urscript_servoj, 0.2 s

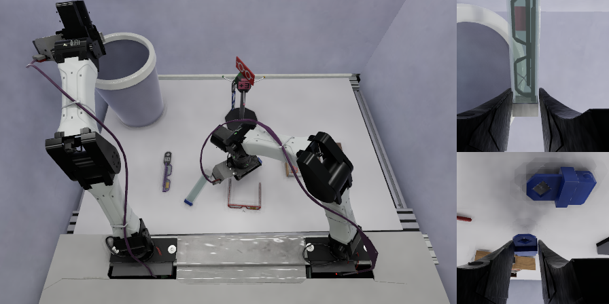R joints 50 121 90 -59 9 -71, 290 -47 38, 11 -11 -99, 85 53 4, 28. L joints 11 116 128 -40 -25 -92, 559 454 363, 71 56 -43, 44 13 89, 30. Camera -112 42 851, 49 0 -87, -1 -100 0
servoj([0.8806, 2.1081, 1.5693, -1.0270, 0.1540, -1.2429]) # right
rq_move(172) # right
servoj([0.1840, 2.0262, 2.2285, -0.7021, -0.4298, -1.6133]) # left
rq_move(167) # left

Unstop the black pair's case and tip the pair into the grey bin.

servoj([0.8610, 2.1478, 1.5796, -1.0495, 0.1692, -1.2438]) # right
rq_move(255) # right
servoj([0.1751, 2.0338, 2.2369, -0.7285, -0.4695, -1.6186]) # left
rq_move(255) # left
